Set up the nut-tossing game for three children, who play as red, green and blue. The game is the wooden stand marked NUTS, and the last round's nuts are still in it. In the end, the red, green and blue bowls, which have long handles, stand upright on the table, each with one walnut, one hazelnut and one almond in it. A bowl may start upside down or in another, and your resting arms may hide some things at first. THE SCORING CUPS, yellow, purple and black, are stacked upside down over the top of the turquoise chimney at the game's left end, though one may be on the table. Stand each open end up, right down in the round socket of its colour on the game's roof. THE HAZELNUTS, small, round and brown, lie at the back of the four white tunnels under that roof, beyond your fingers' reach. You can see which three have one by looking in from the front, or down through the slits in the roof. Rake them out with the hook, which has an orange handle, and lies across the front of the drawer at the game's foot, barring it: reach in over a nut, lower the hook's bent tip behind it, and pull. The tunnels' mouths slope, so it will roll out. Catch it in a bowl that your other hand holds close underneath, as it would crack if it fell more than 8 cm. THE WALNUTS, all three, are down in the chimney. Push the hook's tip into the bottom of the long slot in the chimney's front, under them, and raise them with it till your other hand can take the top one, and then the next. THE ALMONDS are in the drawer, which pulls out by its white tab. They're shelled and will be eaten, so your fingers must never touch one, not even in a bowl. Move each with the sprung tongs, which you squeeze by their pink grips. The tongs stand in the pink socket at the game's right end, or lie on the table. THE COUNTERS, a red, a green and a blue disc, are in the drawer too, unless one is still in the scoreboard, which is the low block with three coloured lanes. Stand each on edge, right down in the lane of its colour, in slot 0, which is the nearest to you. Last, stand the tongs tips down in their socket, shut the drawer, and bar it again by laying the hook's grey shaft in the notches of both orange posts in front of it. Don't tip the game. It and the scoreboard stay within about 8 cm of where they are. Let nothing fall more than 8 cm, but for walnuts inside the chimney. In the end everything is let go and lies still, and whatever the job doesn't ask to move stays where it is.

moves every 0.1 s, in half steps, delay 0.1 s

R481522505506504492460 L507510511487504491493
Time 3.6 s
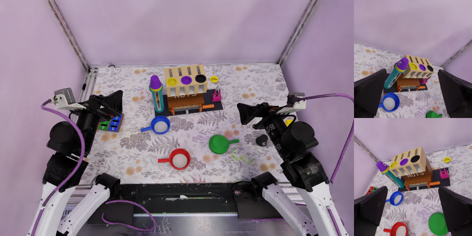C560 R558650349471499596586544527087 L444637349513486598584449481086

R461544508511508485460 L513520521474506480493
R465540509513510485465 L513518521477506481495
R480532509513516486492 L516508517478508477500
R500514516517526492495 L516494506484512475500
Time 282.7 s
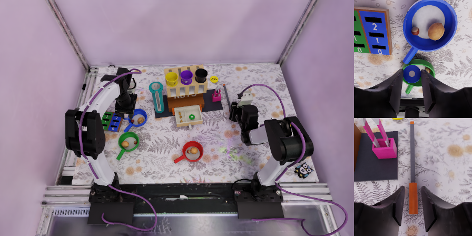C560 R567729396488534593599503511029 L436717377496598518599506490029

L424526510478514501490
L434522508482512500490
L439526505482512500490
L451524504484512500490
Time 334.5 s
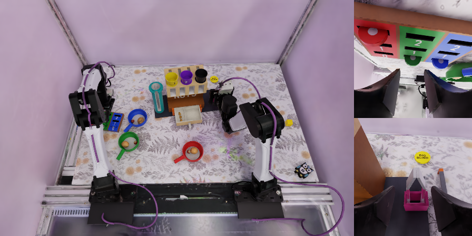C560 R546725420485510598599501515062 L402731380493594468600508502039

R506522501491498498500 L480448521534448522483
R506522499491498498500 L481446523536448522483
R506520499491498498500 L480444526539450523487
R506520501491498498500 L478444526539450525500
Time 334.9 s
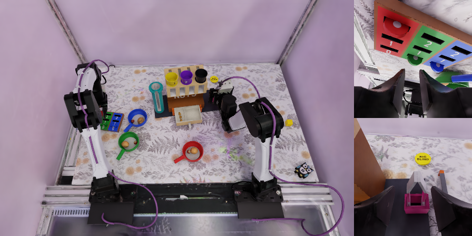C560 R546725421484511598599501516062 L401728382491597478595515528023

R506518501494498499500 L474446529540450527500
R502512500 L470450530540448527500
R500506498 L470454530540448527500
L468454528540448527500
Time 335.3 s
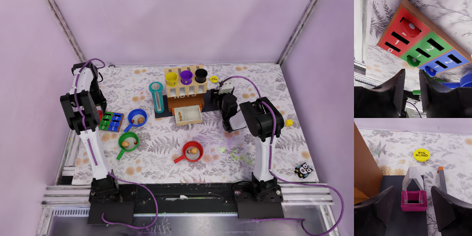C560 R547728421484514598599501516062 L399726384486598487584519550023

R498496500 L466454531542448527500
L466454531542448529500
L465456533542448529500
L465458533542448529500
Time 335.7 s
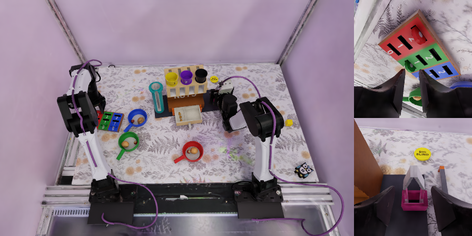C560 R547728421484514598599501516062 L397726386479597494569520569023

L463460534544448530500
L463462534544446530500
L464464529542448529500
L466464529540450527500
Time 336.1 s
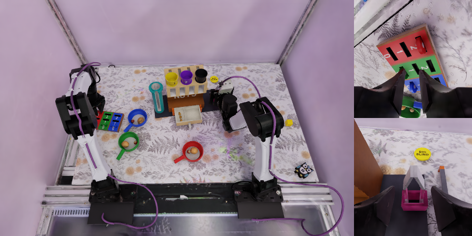C560 R547728421484514598599501516062 L396728387471596498553517583023

L467468527540454527500
L469466526538456528500
L472462528535462526500
L476460529533466525500
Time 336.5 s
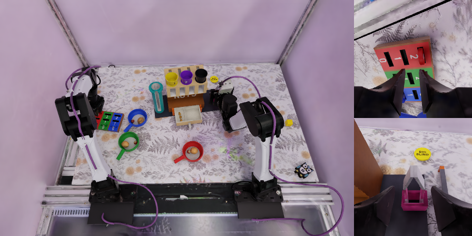C560 R547728421484514598599501516062 L394731388462593500531512594023

L481462523530472521500
L483466516528474520500
L487462514525480519500
L487460514520486516500
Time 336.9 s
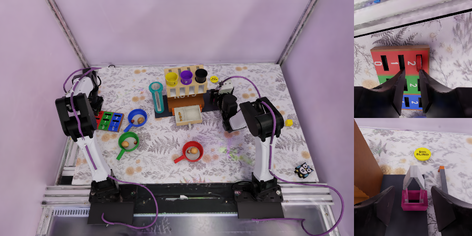C560 R547728421484514598599501516062 L393732389458591502519507598023

L485460514518490514500
L485460514515494513500
L488460511513496511500
L488460509513498511500
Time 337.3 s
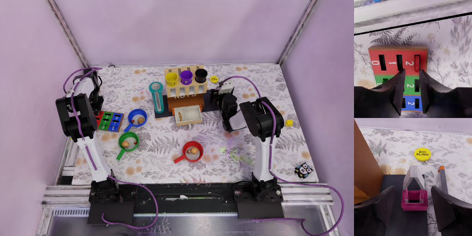C560 R547728421484514598599501516062 L393732389456590503517505598023

L489462507513498509500
L491466506510498508500
L496478507507498504500
L499496502
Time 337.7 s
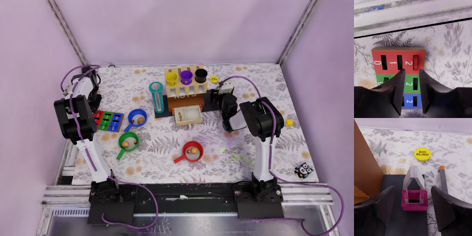C560 R547728421484514598599501516062 L391727390452587507515500599023

L500506500
L502506500
L502506500
L502506500
L502506500
L502506500
L502506500
L502506500
L502506500
L504520507
L505532511500502498500
L505536513
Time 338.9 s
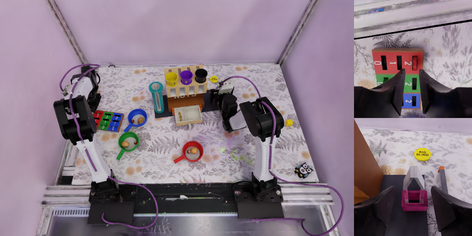C560 R547728421484514598599501517062 L391727391452587507515500599023

L507538511
L507536504
L507536502
L504532501
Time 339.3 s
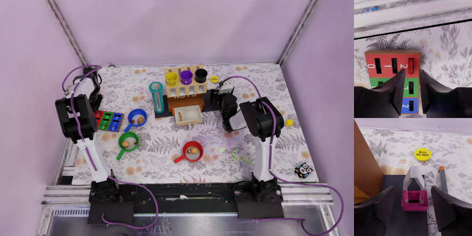C560 R547728421484514598599501516062 L392731392452587508515499599023

L504530499
L505530495495502497500
L504532493495502497500
L504532493495502497500
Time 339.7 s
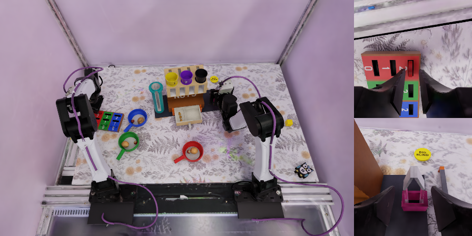C560 R547728421484514598599501516062 L392733392452587508515499599023

L504528493
L505522495
L505516497
L505516497
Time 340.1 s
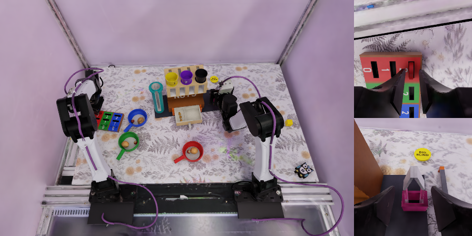C560 R547728421484514598599501516062 L392735392452587508515500599023

L505514495
L505510495
L503504497
L503504497
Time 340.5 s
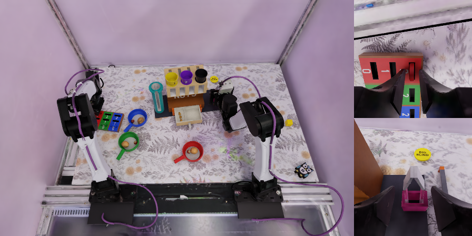C560 R547728421484514598599501516062 L392736392452587507516501599022

L504504499
L504504499
L503504497
L503504497
L503504497
L503504497
L503504497
L503504497
R500500500500500498462 L501504498498500499484
R500500500500500500462 L501504498498500499484
R500500500500500500472 L502504493498500499489
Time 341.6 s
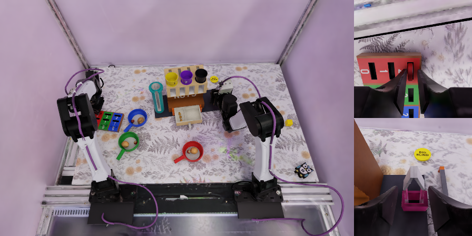C560 R547728421483514598599501517026 L392736392452588508516500599007

L501500496
L501500496
L501500496
L501500496
L501500496
L501500496
L502492491496498499500
L503486487494498499500
L502480485
L503472487496500499500
L500454500506502499500
L499438513514502497500
R500484498502500500500 L495438487530502497500
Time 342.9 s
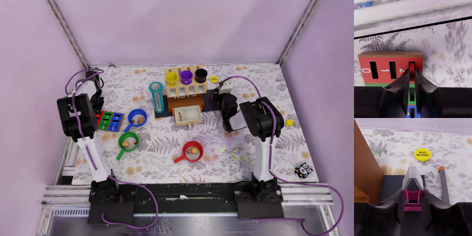C560 R547728421483514598599501517025 L392736392453588508517500599007

R501468498506500501500 L490438461544504495500
R503448495509500502500 L486440433552504495500
R504432493513500503500 L476442428553504497500
R504450491509500502500 L468444469544502504500
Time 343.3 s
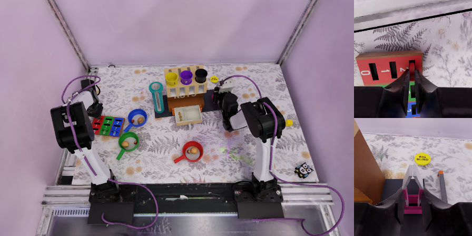C560 R547721422483508598599502517025 L395736378460589520516485598007

R501454485509498502500 L465456498535500508500
R500460482508496500500 L468472512525500510500
R514480455501496498500 L470470522526498512500
R528494429497498497500 L470470522521498511500
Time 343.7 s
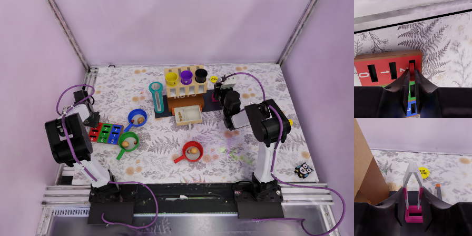C560 R547712421482502598598503517025 L394736373461588528516477596007

R538512410490498494500 L470470522517496510500
R533516432492498494500 L470470522515496511500
R505518437490500494500 L470470522515496511500
R476524434488500495500 L470470522515496511500
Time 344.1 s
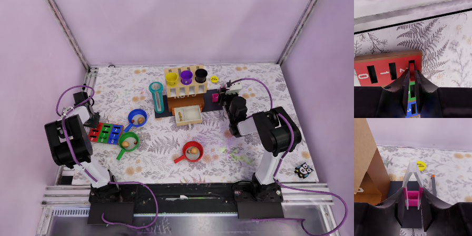C560 R551710411482503598598502518025 L394736373461587529517476596007

R465534424486500493500 L472470521513496509500
R441534428486498493500 L472470521513496509500
R436536441485500491500 L474470521513496509500
R434538450484502492500 L481472523511498510500
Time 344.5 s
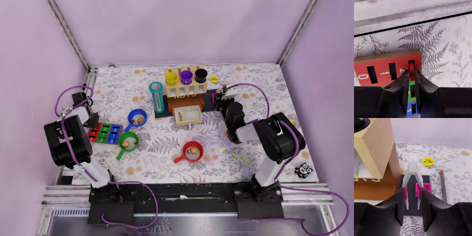C560 R541709402478504597597502522025 L392736373461587530515475595008

R460540462484506492500 L487474522510498508500
R458530471488506493500 L493476520508500506500
R452520481490504494500 L500484516507500502500
R427512481493502496500 L509498502
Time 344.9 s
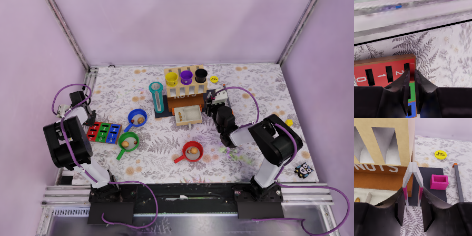C560 R532712396477509597597500524025 L389731377455582536516468593007

R435512485493500498500 L512510491493500496500
R436522489493500496500 L513512486490502494500
R438536492490502492500 L511512487490500494500
R424542492487500491500 L511512487490500494500
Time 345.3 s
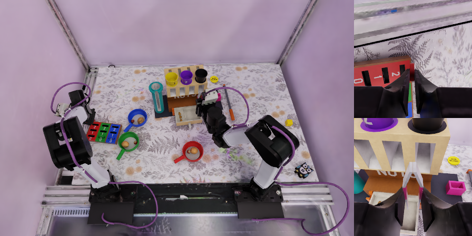C560 R519708395473506596596502527025 L389731377455582536516468593007

R434538490487500491500 L510514489493500496500
R440536492489502490500 L508514490495500497500
R452540497489504490500 L505512495
R452542499489504490500 L503510497
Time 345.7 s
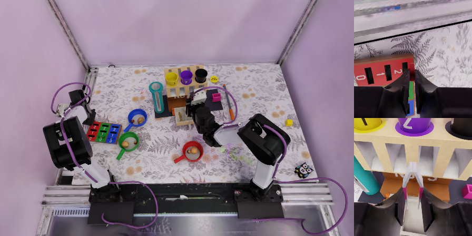C560 R508707394470507595596502529025 L389731376456583534515470594007

R456544496489502490500 L503510495
R464544496489502490500 L503510495
R472542496489504490500 L503510495
R481542497489504490500 L501508496
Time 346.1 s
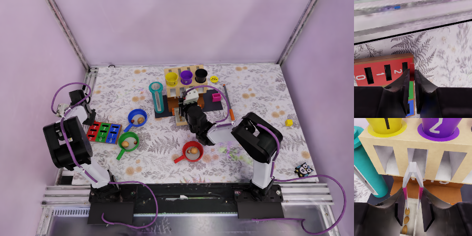C560 R501707395470508595595502530025 L390731376456583534515470594007

R487546497491502490500 L501508496
R492550500491502490500 L501506498
R493556504492502492500 L501504498
R491554506494500491500 L501504498
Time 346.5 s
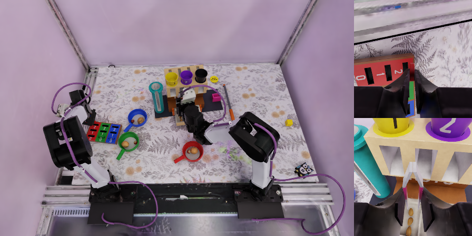C560 R499708395470509595595501530025 L390732376456584533515471594007

R491548506494500493500 L501504498
R493538504497500495500
R495528503
R494522501
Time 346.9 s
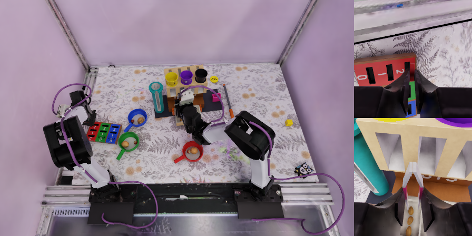C560 R498712396470511595595500530025 L390732375456584533515471595007

R496522501
R496524501
R496526501
R498524500
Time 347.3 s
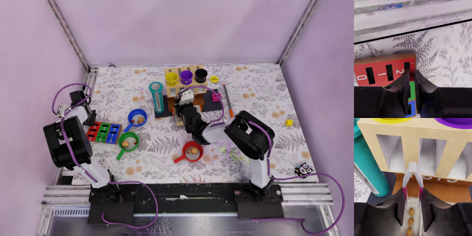C560 R498713396470511595595500530025 L390732375456584533515471594007

R500516498
hold
hold
hold
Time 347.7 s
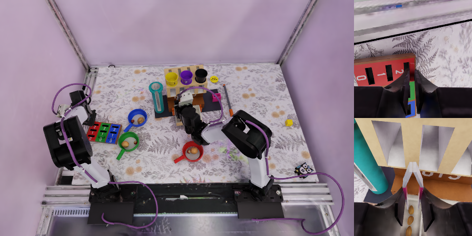C560 R498716396470513595595499530025 L390732375456584533515471594007

R495506497 L503498468492500500500
R493514496498498499500 L503496446486498501500
R493516496 L504494439484498502500
R493522498497500495500 L503486435488500503500
R491524498497500495500 L496484435491500504500
R493522498 L494488444493500504500
